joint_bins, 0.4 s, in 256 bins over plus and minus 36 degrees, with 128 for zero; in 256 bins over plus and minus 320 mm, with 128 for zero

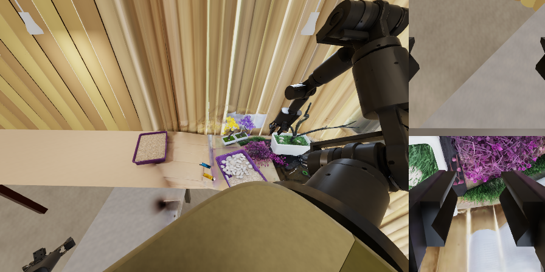R joints 40 55 -108 -87 -17 -18 23, 396 -792 225, 24 -18 -95, 72 69 4, 31. L joints -80 -90 104 -100 19 45 -21, 592 426 7, 73 4 -69, 3 -100 -2, 77. Torso joints 247. Base. Head -34 41. Camera 103 -34 795, 61 -43 -67, -58 -82 0

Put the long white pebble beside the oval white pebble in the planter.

60 204 195 159 133 71 152 105 128 128 128 128 128 128 128 255 128 128 128 129 128 128
